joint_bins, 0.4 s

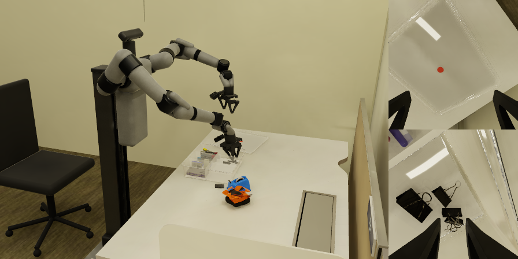R joints -46 -6 -73 -56 -47 1 -58, 478 144 32, 19 11 -98, 47 86 19, 27. L joints -18 97 -19 -110 -16 -41 -64, 362 413 196, 0 0 -100, -71 70 0, 89. Camera 943 -1638 850, -34 88 -34, 93 36 0

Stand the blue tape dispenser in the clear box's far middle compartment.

107 146 128 89 147 138 112 76 128 128 128 128 128 128 128 253
